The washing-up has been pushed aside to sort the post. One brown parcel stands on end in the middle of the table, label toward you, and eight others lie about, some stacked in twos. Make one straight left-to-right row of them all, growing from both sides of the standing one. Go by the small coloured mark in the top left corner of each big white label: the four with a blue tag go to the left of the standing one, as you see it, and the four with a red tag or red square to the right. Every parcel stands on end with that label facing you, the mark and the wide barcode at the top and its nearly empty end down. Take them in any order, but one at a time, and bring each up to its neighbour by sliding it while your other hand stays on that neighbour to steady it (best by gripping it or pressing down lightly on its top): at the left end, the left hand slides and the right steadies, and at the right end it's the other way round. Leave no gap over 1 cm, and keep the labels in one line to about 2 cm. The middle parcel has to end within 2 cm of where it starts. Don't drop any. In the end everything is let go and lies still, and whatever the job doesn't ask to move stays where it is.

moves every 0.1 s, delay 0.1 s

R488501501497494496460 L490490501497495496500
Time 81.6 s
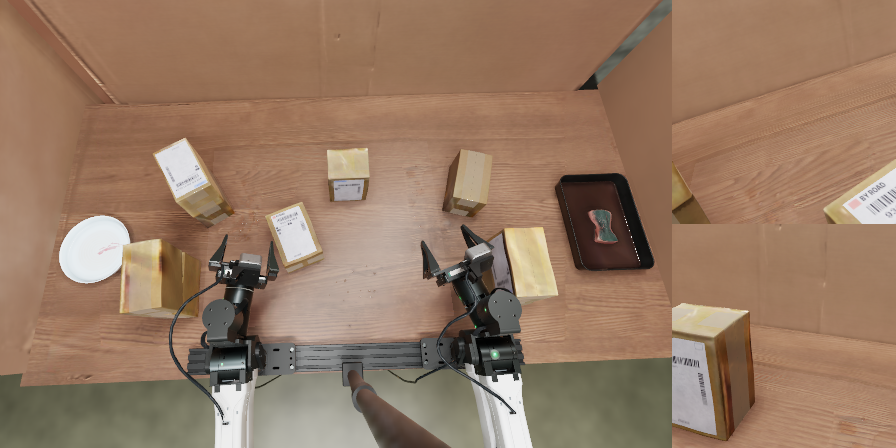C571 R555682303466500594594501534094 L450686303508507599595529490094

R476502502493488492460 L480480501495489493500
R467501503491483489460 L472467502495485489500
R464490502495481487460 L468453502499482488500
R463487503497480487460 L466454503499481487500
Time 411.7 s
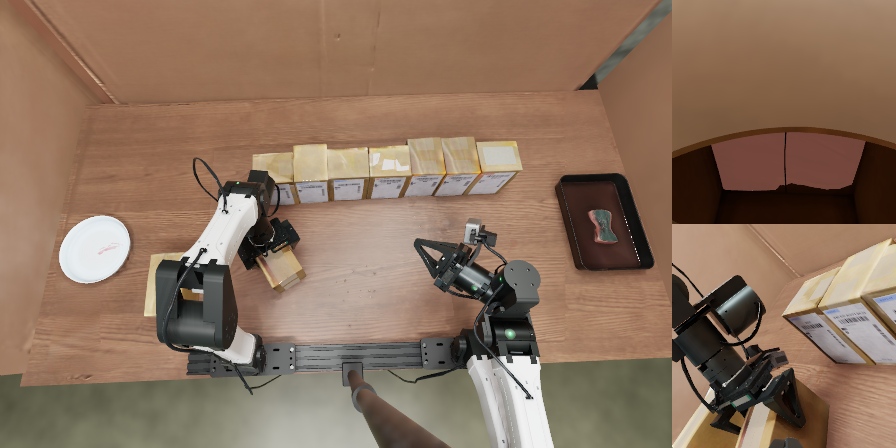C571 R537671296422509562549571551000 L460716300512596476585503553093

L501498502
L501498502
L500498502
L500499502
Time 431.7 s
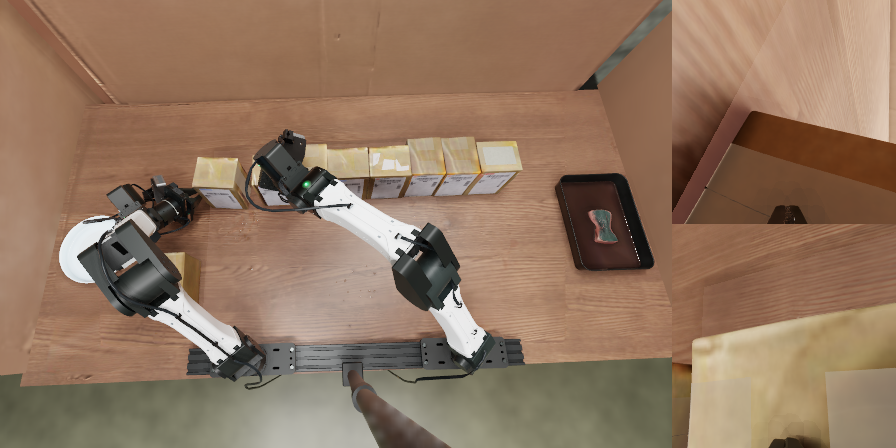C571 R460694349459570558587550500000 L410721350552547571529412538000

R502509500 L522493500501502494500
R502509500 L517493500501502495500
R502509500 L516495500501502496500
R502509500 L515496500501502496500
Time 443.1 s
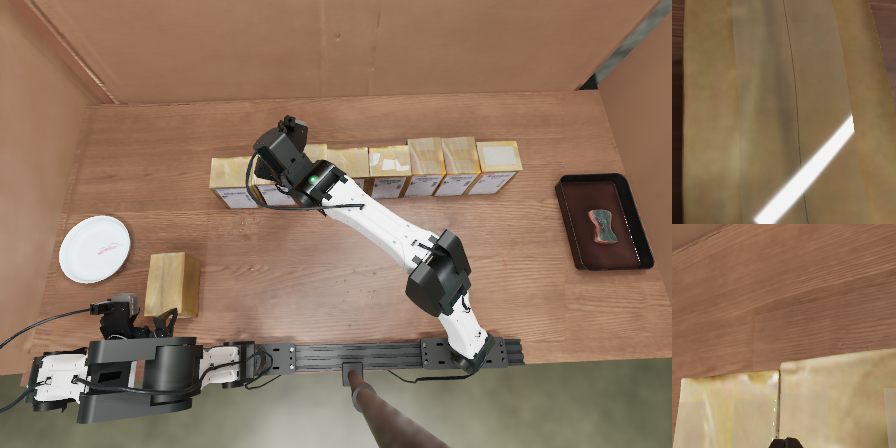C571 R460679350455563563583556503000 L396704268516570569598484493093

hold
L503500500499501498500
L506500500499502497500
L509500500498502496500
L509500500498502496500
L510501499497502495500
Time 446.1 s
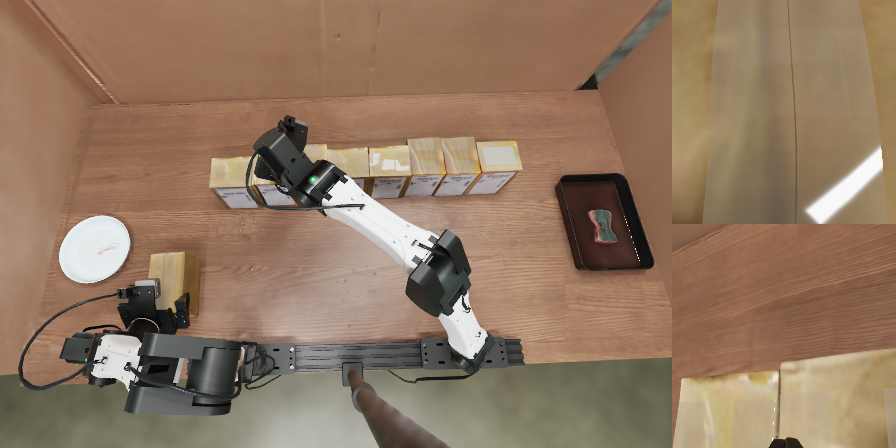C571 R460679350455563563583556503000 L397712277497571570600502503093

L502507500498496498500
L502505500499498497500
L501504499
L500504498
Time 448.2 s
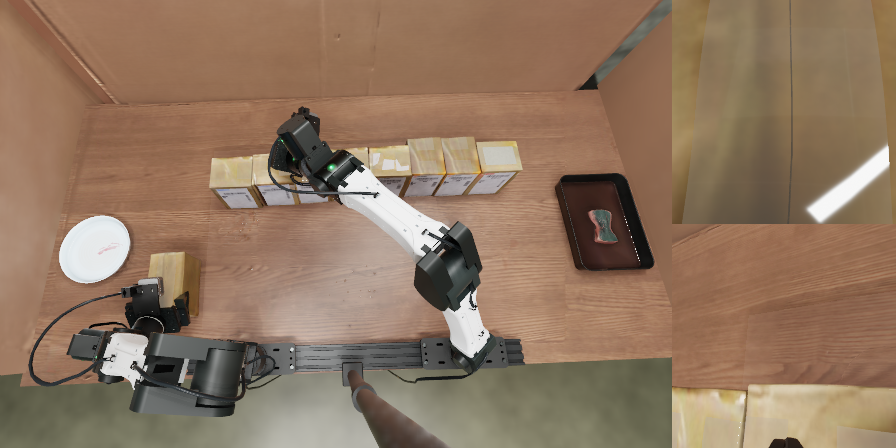C571 R471681357445562556579560510000 L399714278497572570600498506078

R529481490503471512500 L495475501500500503490
R527485479504470512500 L497467507503506507490
R527486474505471513500 L502460514507511510490
R528487470505473513500 L508461520510518514490
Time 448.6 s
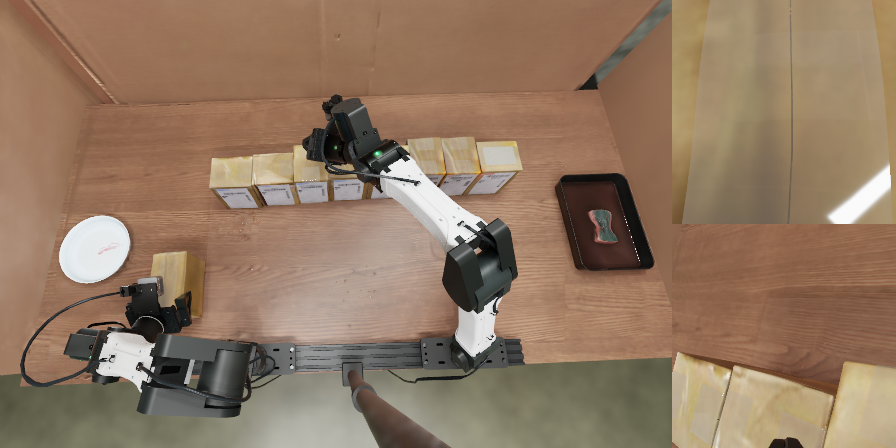C571 R483678356427553543567568529000 L402709278502573568600495503078

R527486468506474513500 L513464524513522516490
R527484468507475514500 L516467526515523517490
R527484467508476514500 L518468526517524517490
R529485467508477514500 L520468526518524517490
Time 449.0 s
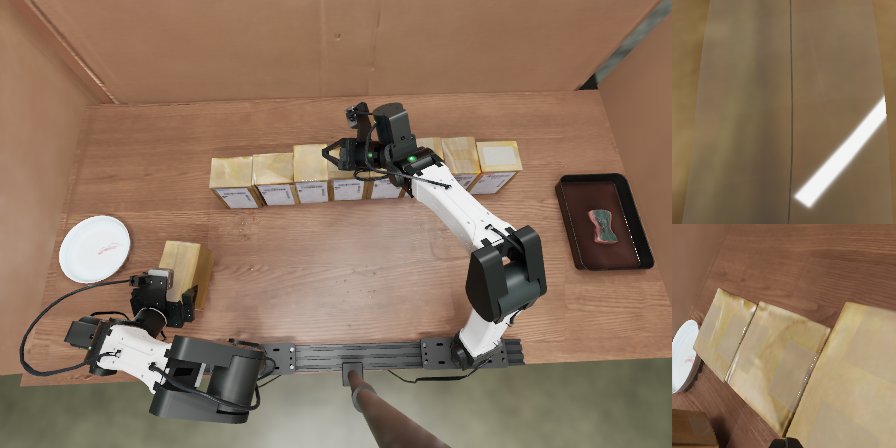C571 R494677348414542529551573545000 L408704283510568573598505482078

R529485466509478514500 L522469525518524516490
R529485466510478515500 L524469524518523516490
R529485465510479516500 L526470523518523516490
R529485465510480516500 L528470521519523515490
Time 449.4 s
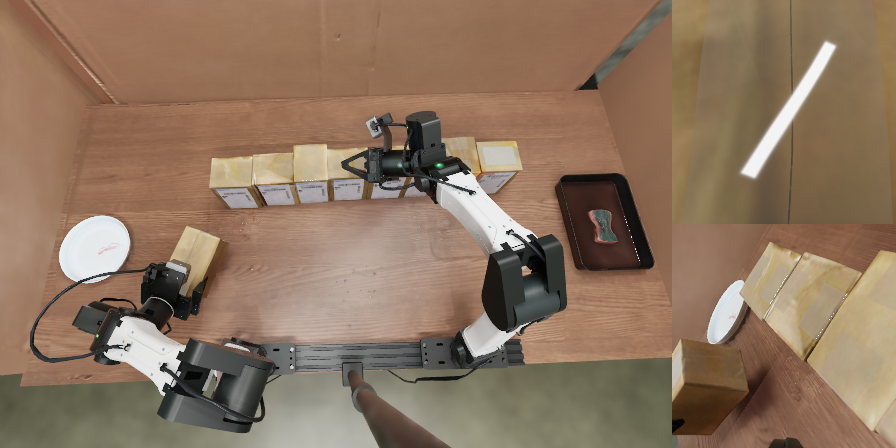C571 R505676340406530515533575557000 L416698290520561577590521461078

R529486466510481517500 L530472520518522514490
R526486469510484516500 L531471519518522514490
R524487472510486516500 L533471517518522513490
R515487480509490512500 L534472516518521513490
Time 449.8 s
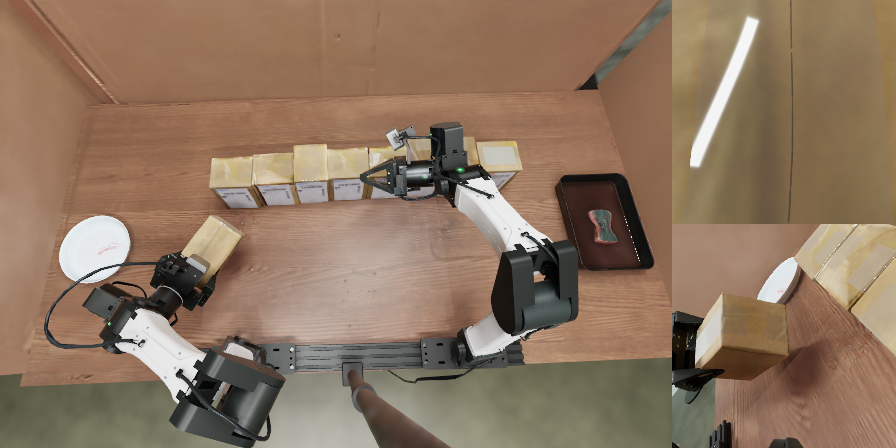C571 R514675331402518503516576563000 L425693295530554578575537445078

R507487489510493510500 L535472515518521513490
R502489493507495507500 L536471513518520513490
R502492495503497505500 L536473511517520512490
R502493496501498504500 L536473508517519512490
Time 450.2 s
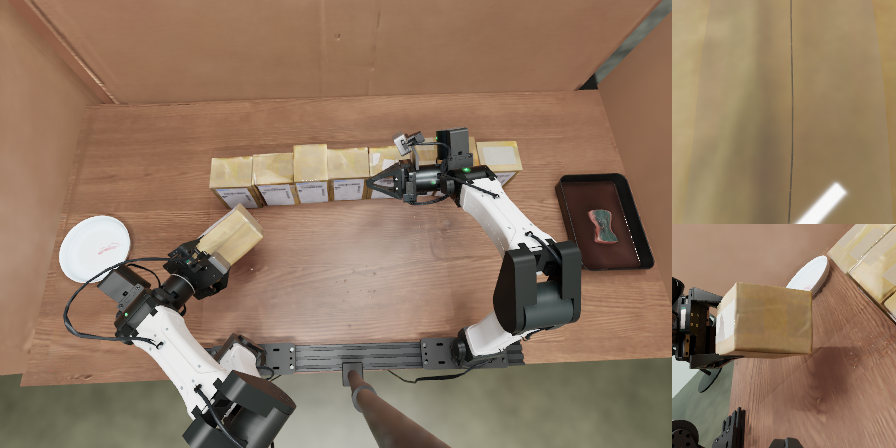C571 R515673329401513499509572569000 L435687299540548578555555438078

R502494497500498503500 L536474507517519511490
R502494498 L536474504518518511490
R502495500 L536475502518518511490
R501495503 L536476499518518511490
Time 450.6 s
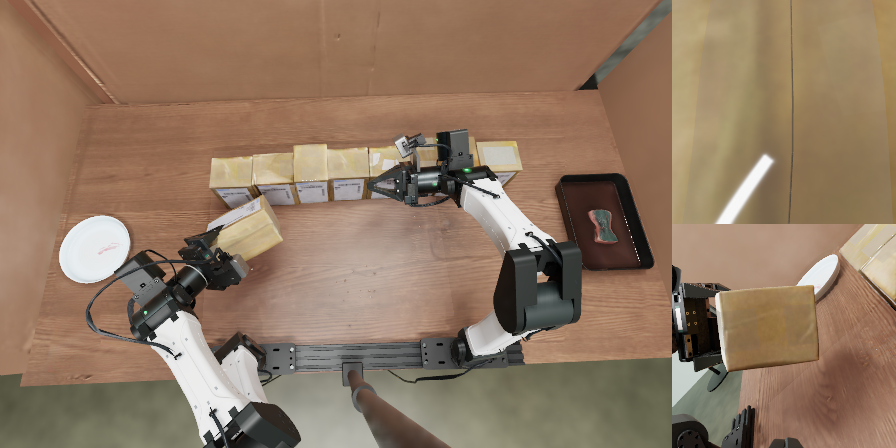C571 R515673328401510497506572569000 L446681302548543577534572439078

R500496503 L535477498518517511490
R499496503 L534478497519517510490
R499498503 L533479495518516510490
L533480494517516510490
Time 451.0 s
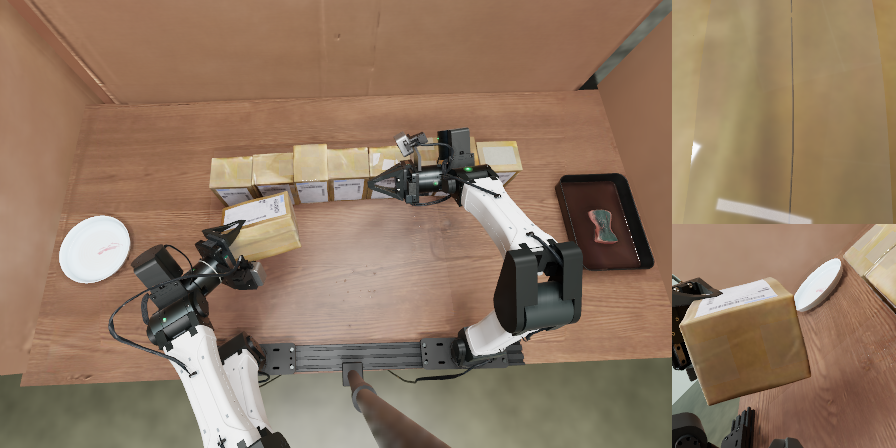C571 R515672328401510497505571570000 L456675302556535575514585450078

L532480493518516511490
L528483494517514511490
R500502500 L523486495514511510490
R500502500 L519488495512509509490
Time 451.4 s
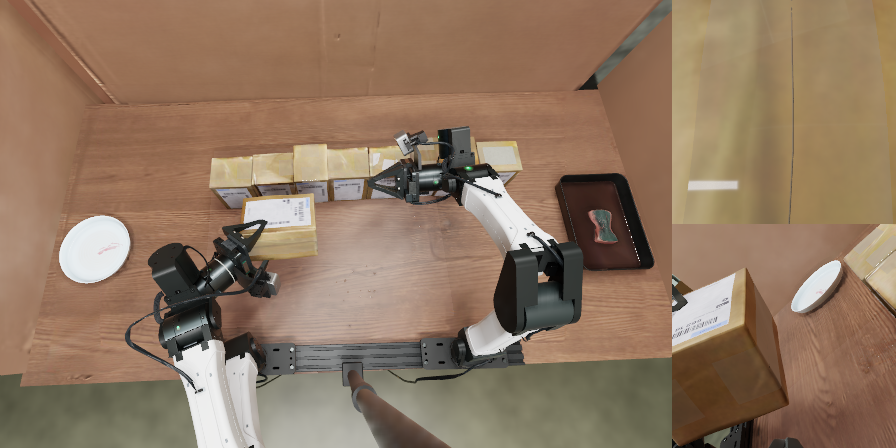C571 R515671328401510497505571570000 L466669300565529570496594465078

R500502500 L511491497509505507490
L509491498509504506490
L508491498508504505490
L509491498508504505490
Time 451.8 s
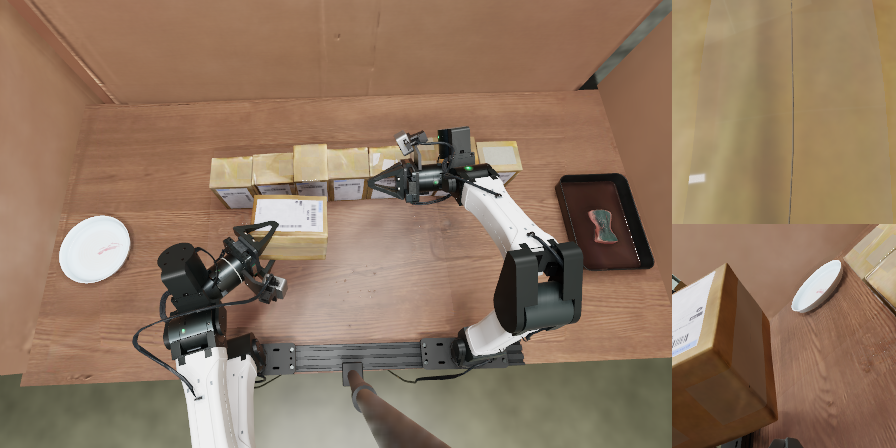C571 R515671328401510497505571570000 L470667300568527568490595472078

L508491498508504505490
L508490498508504505490
L508490498508504505490
L507490498508503505490
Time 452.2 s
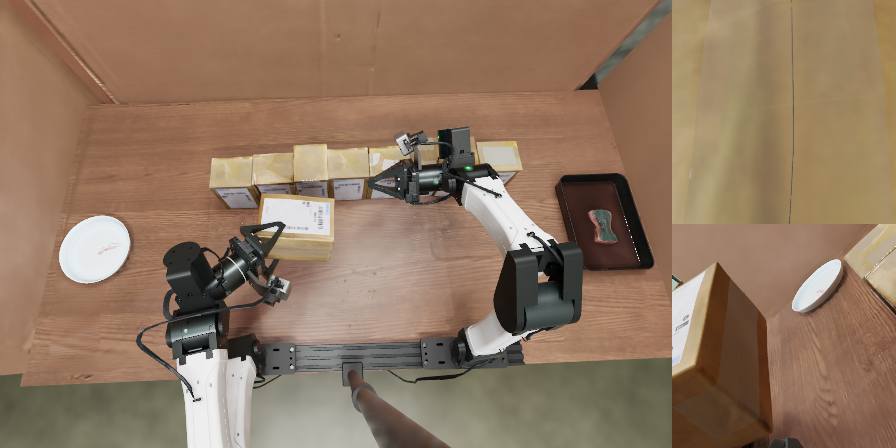C571 R515671328401510497505572570000 L473667299570527566485596476078

L504490499506502504490
L502491499505501503490
L500490499505501502490
L501490499505501502490
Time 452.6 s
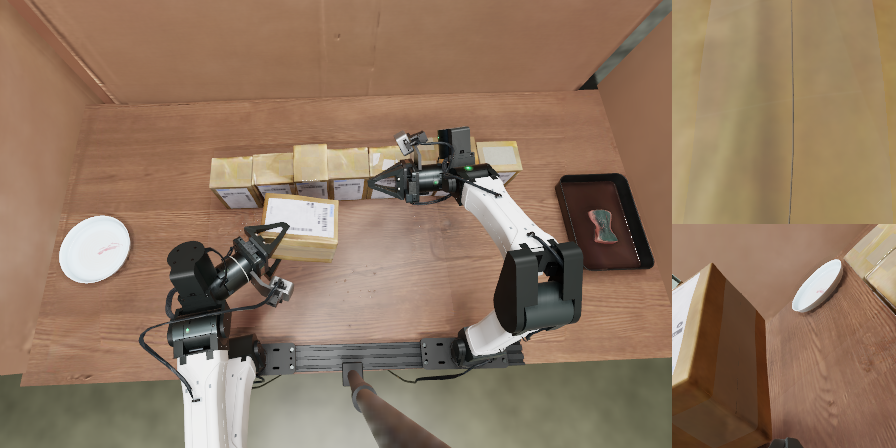C571 R515671328401510497505572570000 L474667299571527565483596478078

L501490499505501502490
L501490499504500501490
L501490499504500501490
L500491499504500501490
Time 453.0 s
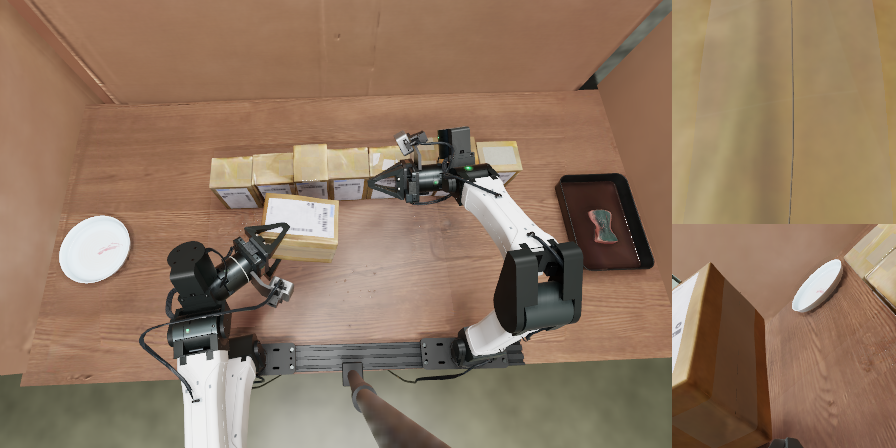C571 R515671328401510497505572570000 L474666299571527565482596479078

L500492500503500501490
L500493500
L500496500
hold
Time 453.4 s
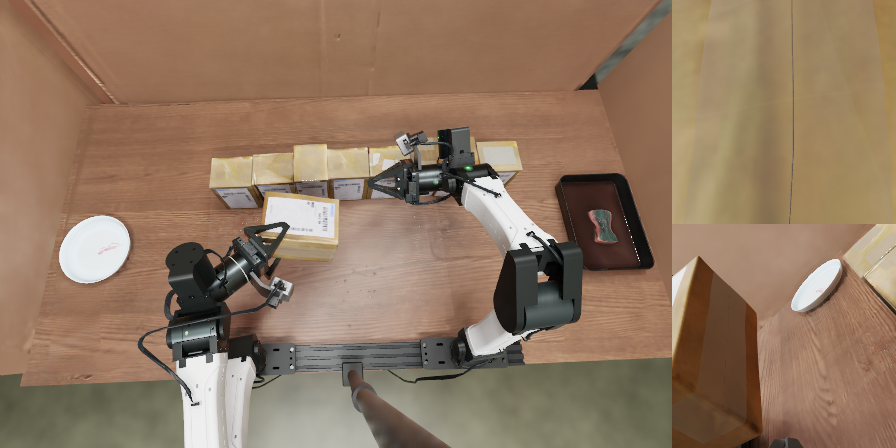C571 R515671328401510497505572569000 L474664299571526566482597482078

hold
hold
R508500505503506496500 L504506501494496497490
R516499509505512491500 L508512502487493494490
R524498510506516487500 L509518504481488490490
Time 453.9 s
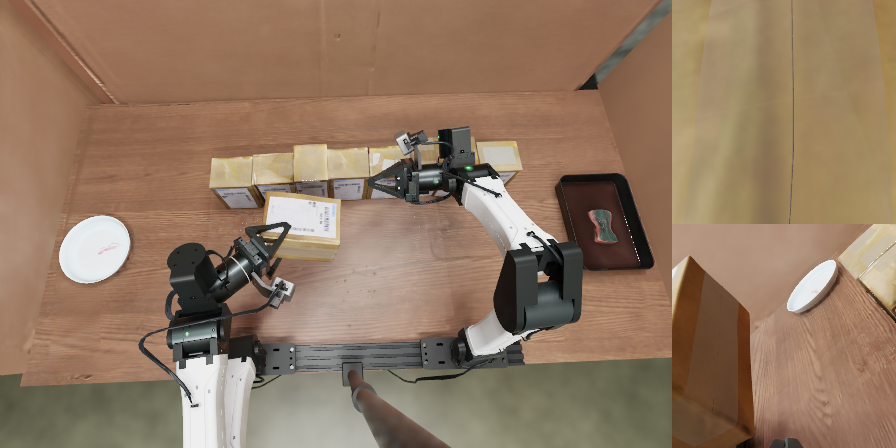C571 R517672331401513502511570571000 L476664298571526565482597481078

R527496507507517485500 L506525506476484488490
R527497506508517484500 L504530507474482487490
R528499507510516483500 L503534507473481487490
R529500508509516481500 L503534507473480487490
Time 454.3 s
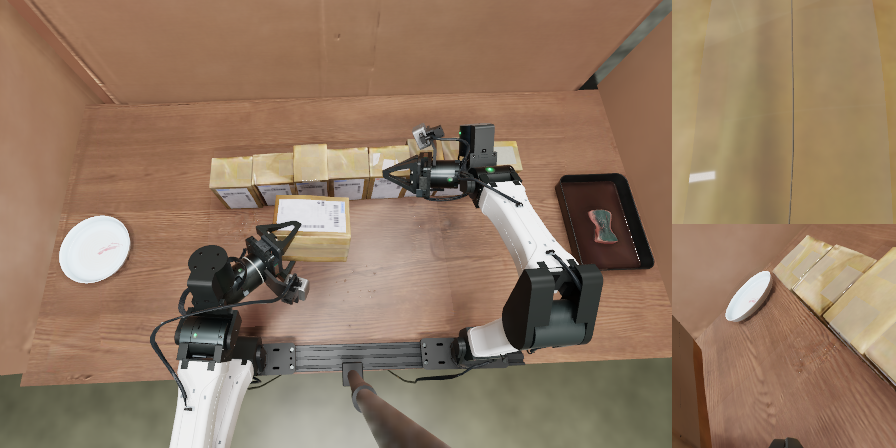C571 R526670334406527520533562571000 L481667299568531567495593462078

R531499509510516481500 L504534507473479487490
R531495511512515480500 L504535507474478487490
R532491511512515479500 L503537508474477487490
R533488512513514479500 L502539507474477488490
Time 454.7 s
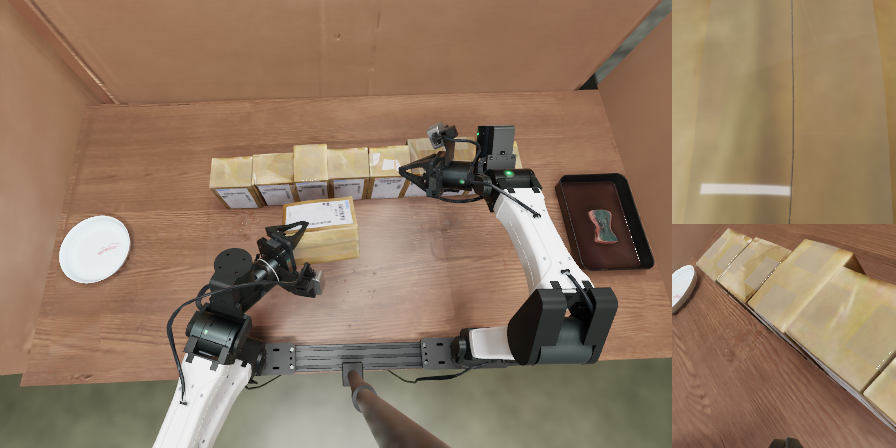C571 R535671336417543535555551566000 L486672299563537569512582445078

R535487513513514478500 L502539507474477488490
R536487513512513478500 L503540506475476489490
R536488513511513477500 L504539505476476489490
R537487512511513477500 L504539504476476489490
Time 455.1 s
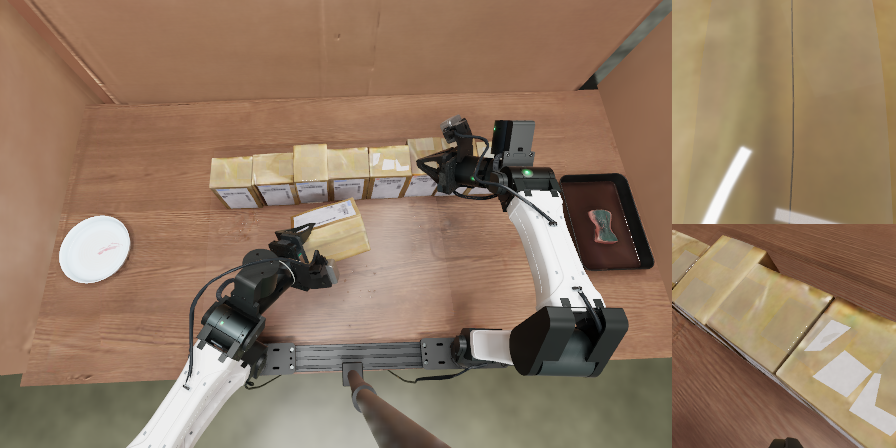C571 R545670340433556549572533561000 L491679299557546568530566431078

R538486512511513477500 L503538503477475489490
R537485510511512478500 L503536502478475489490
R535485509510512479500 L503536501478475490490
R525488505508508485500 L503533500480475489490
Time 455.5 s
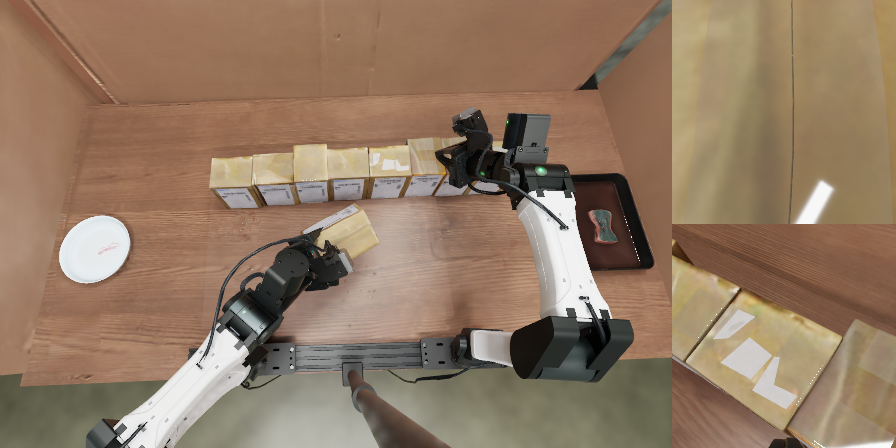C571 R555668344452564560583512554000 L496688299549556567548547426078

R516489502506505490500 L504530500481475489490
R509490499505503494500 L504526500482475488490
R505488498504502497500 L505524500482475489490
R504488498504501498500 L507520501484474488490
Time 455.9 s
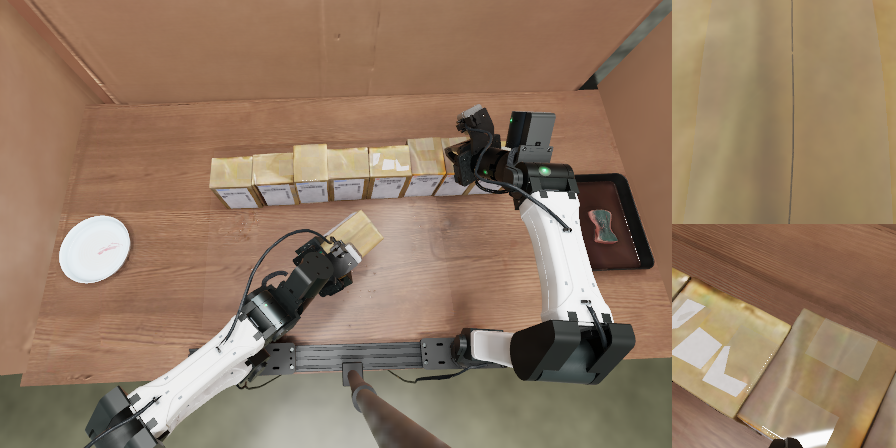C571 R558668345459567562586505551000 L499697297542565563565527429078

R502487498504501498500 L509517502485474487490
R502489498504500499500 L508518502486473487490
R501493498 L508520503488474488490
R501498499 L504514503492479491490
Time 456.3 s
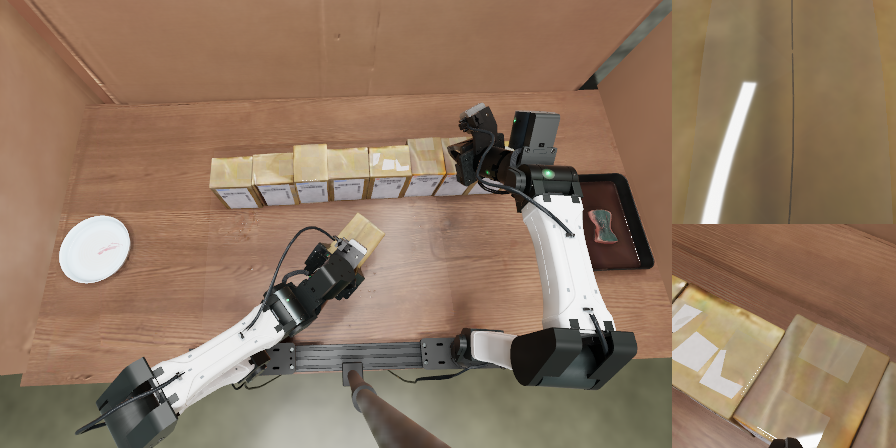C571 R559665344460565565586502551000 L504703296536571560580509441078

L500514504495484493490
L498512505498488495490
L496517503498490498490
L492521500498493501490
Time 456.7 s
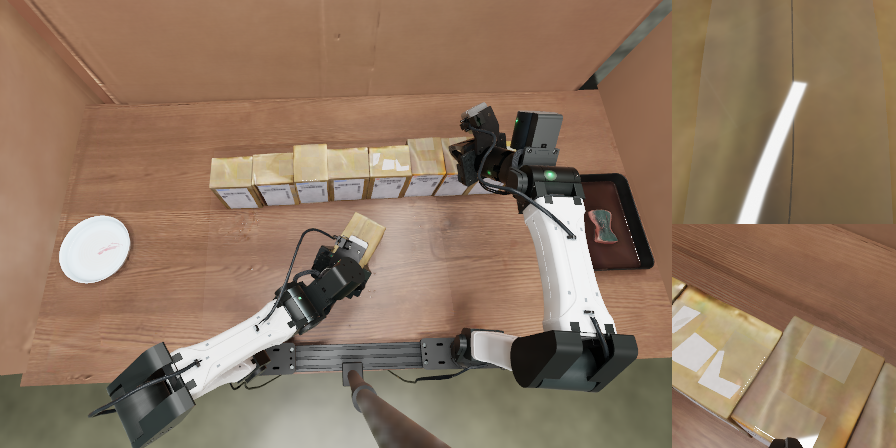C571 R559665344461565565586501551000 L507705297535570562587500450078

L490523499498494503490
R499502500 L487525498498495504490
R499502500 L487524497498496505490
R499502500 L486523497498496505490
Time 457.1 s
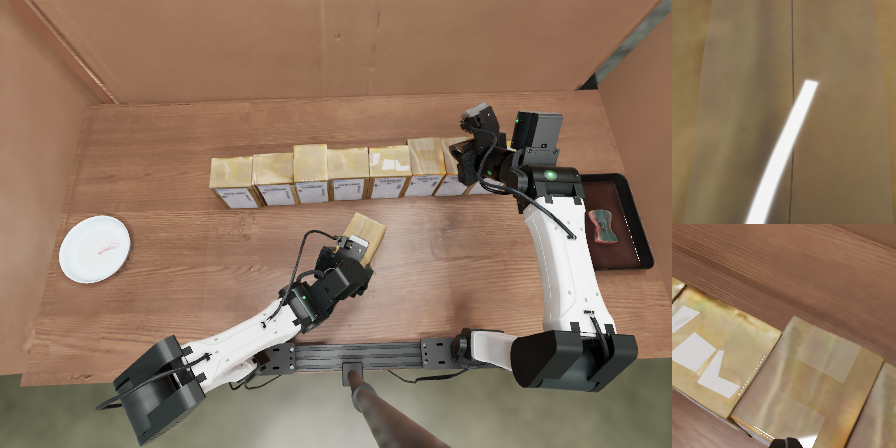C571 R559665344461565565586501550000 L507708297535570562588498452078

R499501500 L487523498499497504490
L487522498499497504490
L486521497498497506490
L486518497498497506490
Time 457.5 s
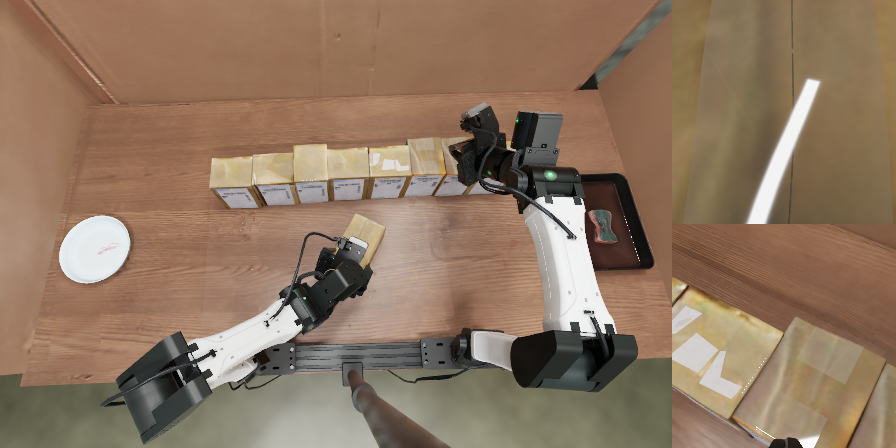C571 R559665344460564565586502551000 L508710297536570562588498452078

L487516498498497505490
L487515498499497505490
L487515498499497505490
L489513498499497504490
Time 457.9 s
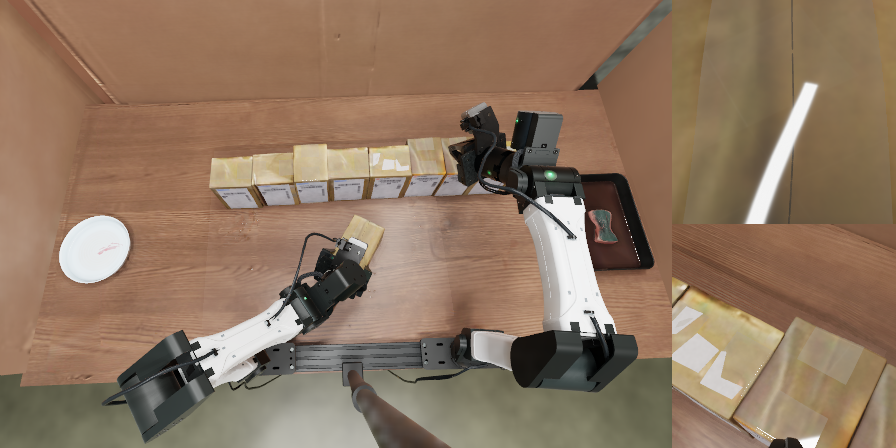C571 R559665344460564565586502551000 L506712297533571562588500453078

L493507500499498502490
L496503500
L498502500
L498502499
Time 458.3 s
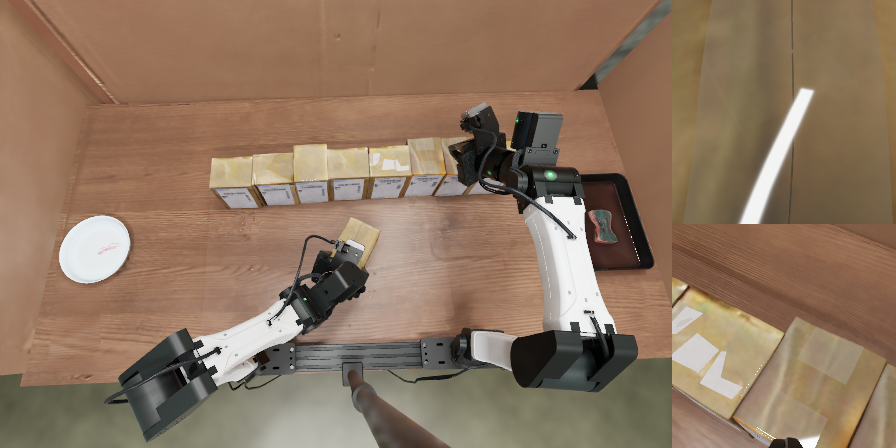C571 R559665344460564565586502551000 L505713297532572562589501454078

L498502499
L498501499
L499501499
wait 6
L499504500
L499506500
L499506499
L499506499
L499506499500500501517
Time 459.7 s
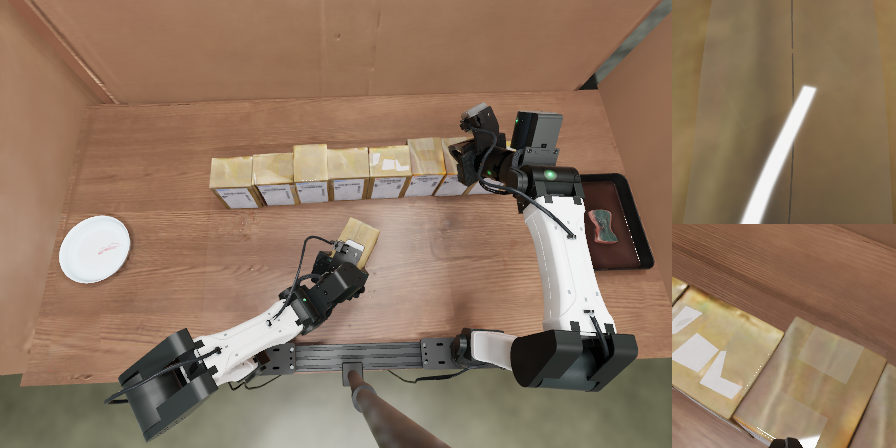C571 R559665344460565565586502551000 L505713297532571562589500454078

L499506499500500501517
L500504500499500501511
L503499502
L504497502
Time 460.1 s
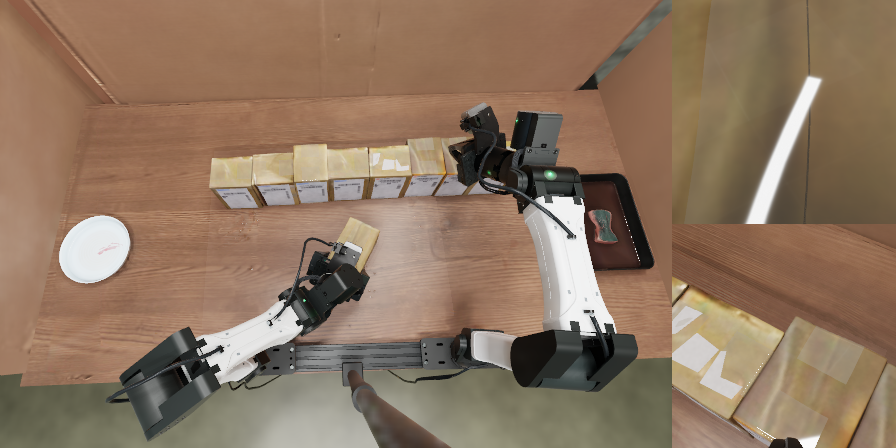C571 R559665344460565565586502551000 L503716296530573562589502454093

L505496502
L513486512496500500500
L520475523492500501500
L523471528489500501500
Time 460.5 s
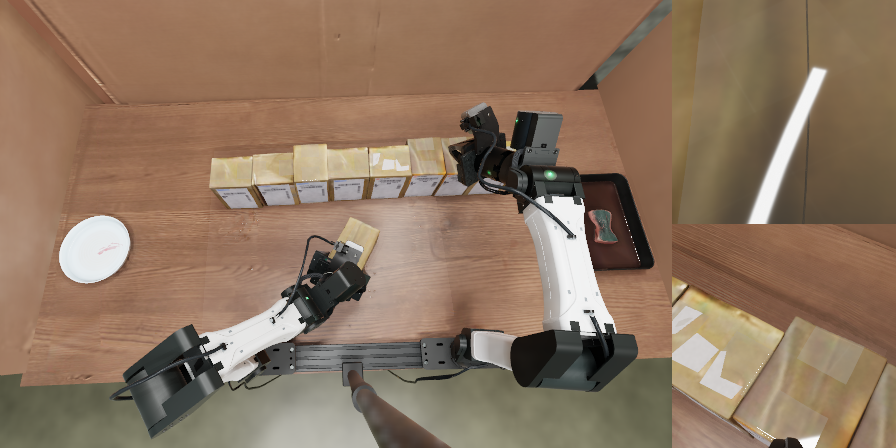C571 R559665344460565565586502551000 L505714298526577558589504455093

L521476525486501502500
L516489517483502505500
L514495515482503505500
L513499512481503505500
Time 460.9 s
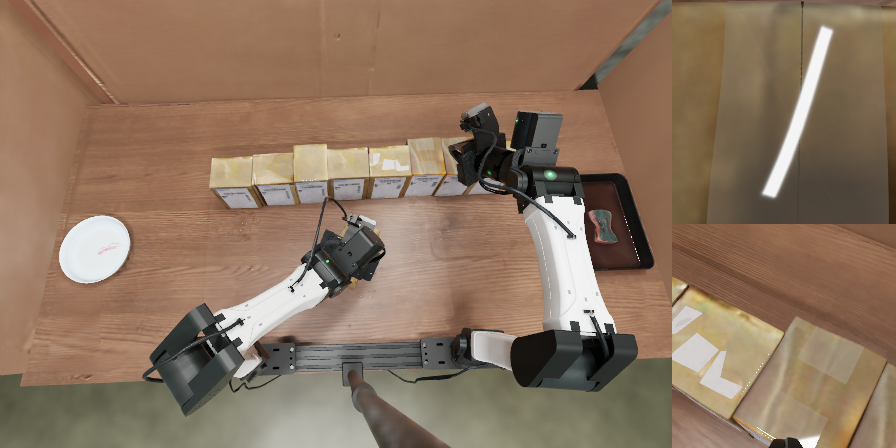C571 R559665344460565565586502551000 L509710305517589543590504457093

L511501510481503505500
L510501507480502505500
L508500504480502505500
L507498502480502504500
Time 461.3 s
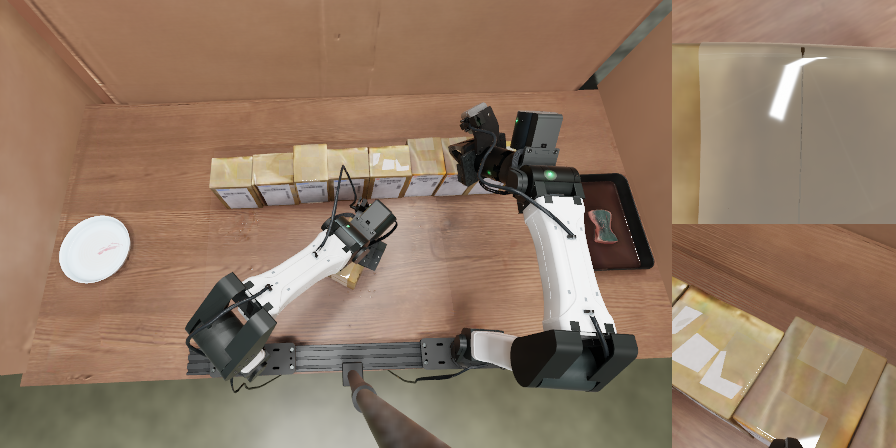C571 R559665344460565565586502551000 L509712307505598521589505455093

L506498500480501504500
L505498498480501505500
L505499497480501505500
L504500496480501505500
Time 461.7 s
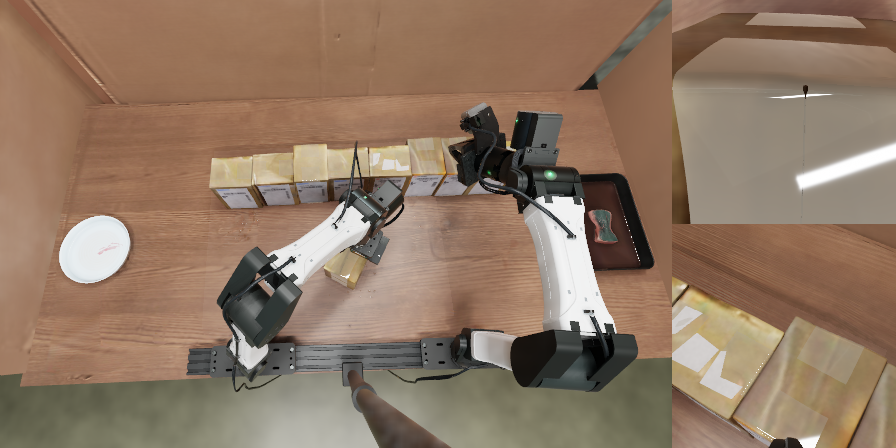C571 R559665344460565565586502551000 L509712305492600498589506454093

L503500496480500504500
L503502497485500502500
L504504498491500499500
L502505497494500498500
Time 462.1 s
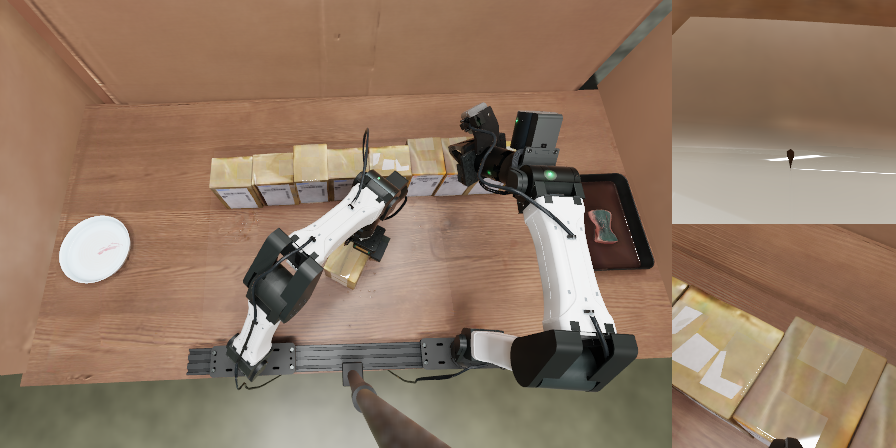C571 R559665344460565565586502551000 L509714304485597482588505453093

L501504496494499498500
L499506495494499499500
L499505496495499500500
L499503497495499499500
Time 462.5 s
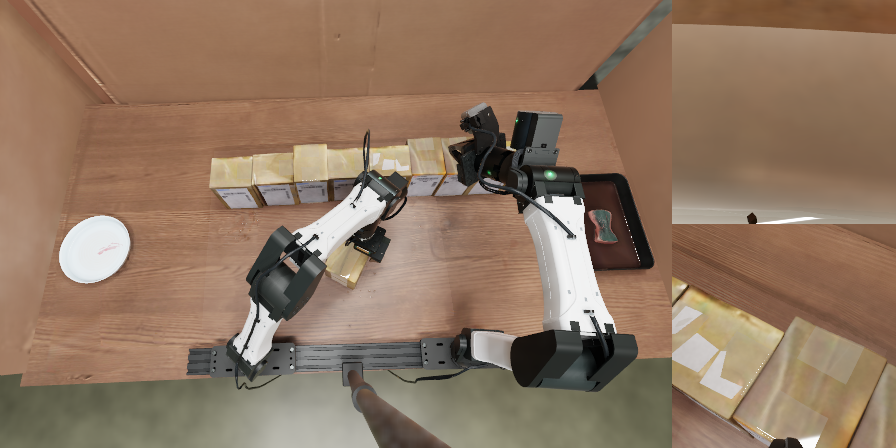C571 R559665344460565565586502551000 L509715303485597480588504453093

L499502498496500499500
L499501498496499499500
L499501498496499499500
L499501498497499499500
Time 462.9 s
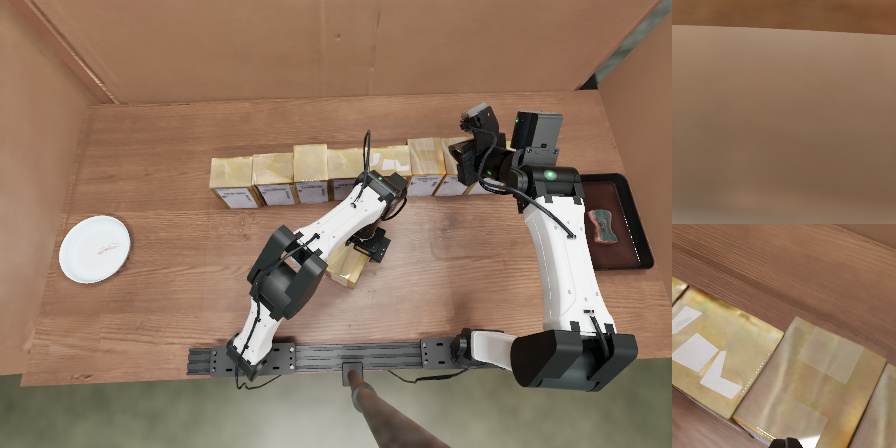C571 R559665344460565565586502551000 L508715303485596478588504453093

hold
hold
hold
hold
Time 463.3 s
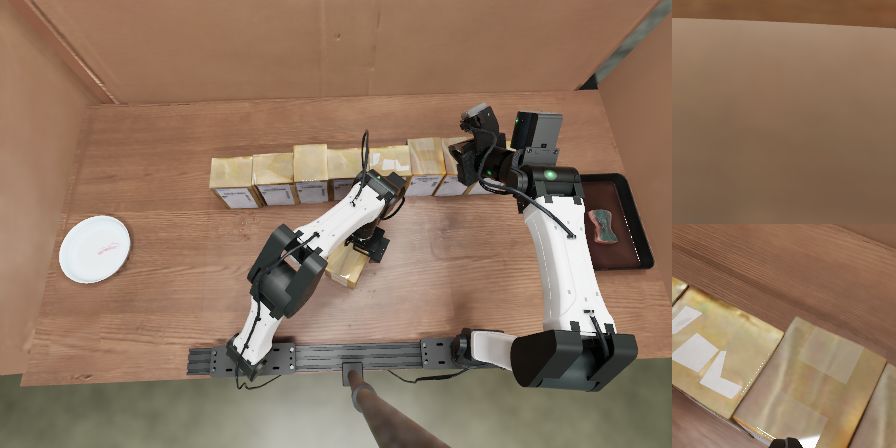C571 R559665344460565565586502551000 L508716303486596477589502454093

hold
L500499501500500500474
L500499501500500500474
L500500501500500500487
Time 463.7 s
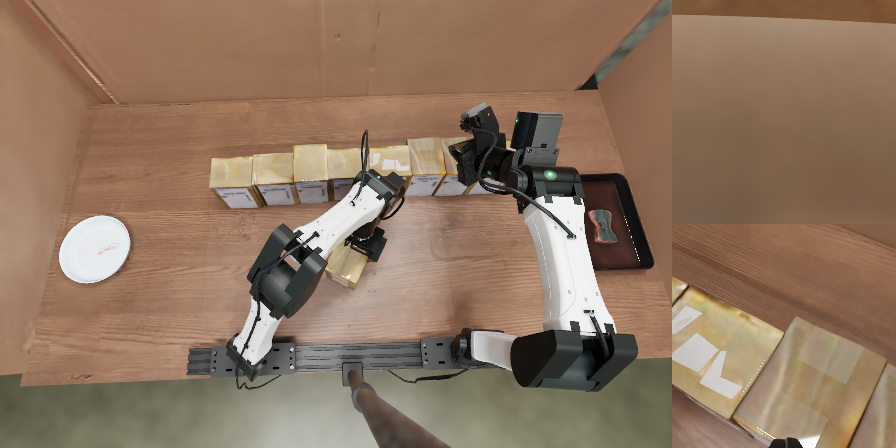C571 R559665344460565565586502551000 L508715302486596476589502454078

L500500501500500500490
L500500501500500500490
L500500501500500500490
L500493501
L500487500
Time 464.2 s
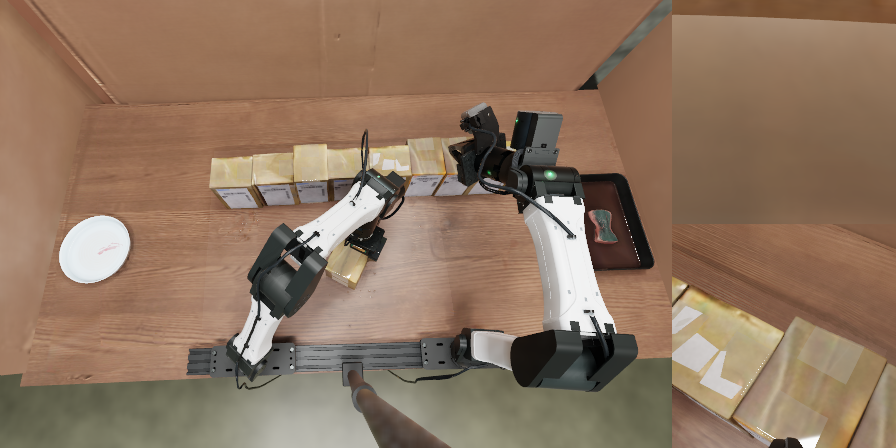C571 R559665344460565565586502551000 L508715303486596476589502454078

L501482501
L502480501
L493474502504497499490
L484469502507493500490
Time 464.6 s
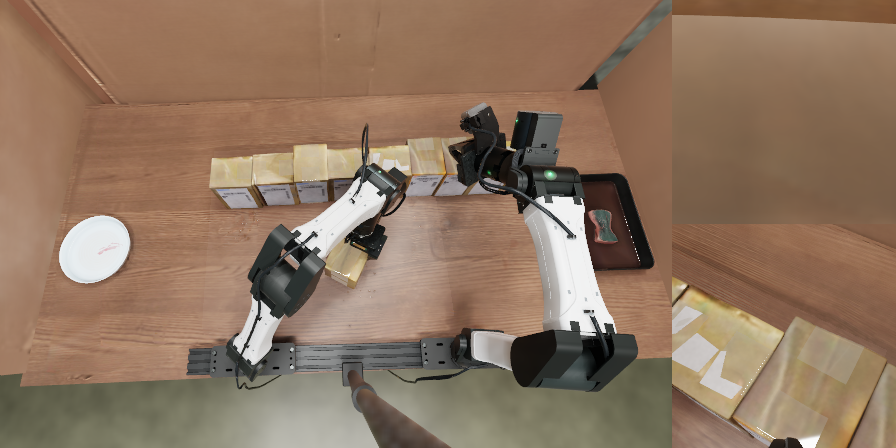C571 R559665344460565565586502551000 L508711303485595475589502454078

L472466503511488500490
L464464501515485501490
L457471499517483502490
L454479498517481504490
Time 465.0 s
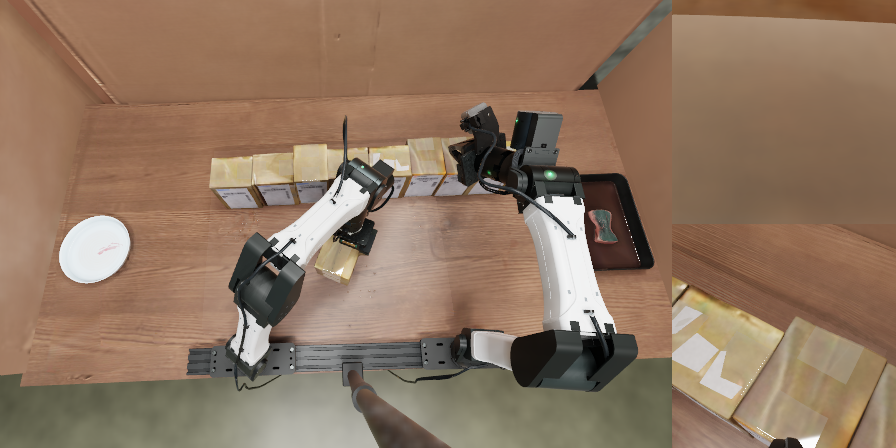C571 R559665344460565565586502551000 L499702303489598482594505466078

L452484496517481505490
L451486495517481505490
L451486494519481505490
L451487493520482506490
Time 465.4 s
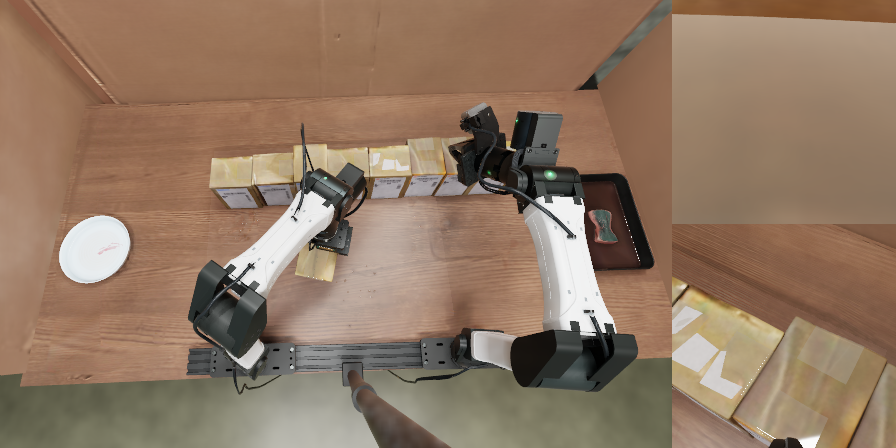C571 R559665344460565565586502551000 L485699302489599495598510485078

L450487493521482506490
L450488495522483506490
L449488497523483507490
L449489498524484507490
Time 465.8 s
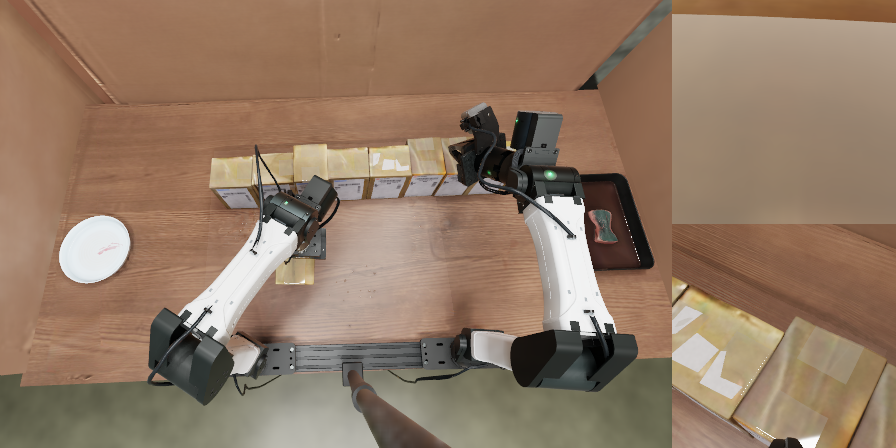C571 R559665344460565565586502551000 L471695300486598513599514503078

L450491499525484508490
L450492499525484509490
L450494499524484510490
L450495500523484511490
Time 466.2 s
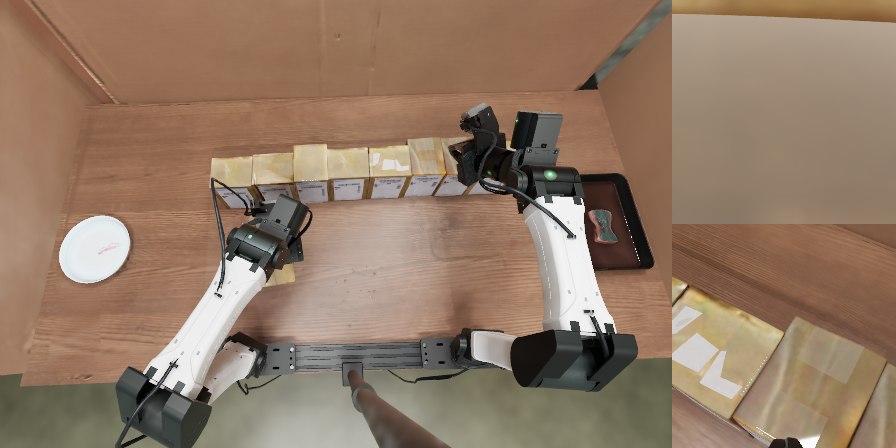C571 R559665344460565565586502551000 L458693301479592534597514522078

L451496500523484511490
L453496499522484511490
L454497498522483512490
L454499499521483512490
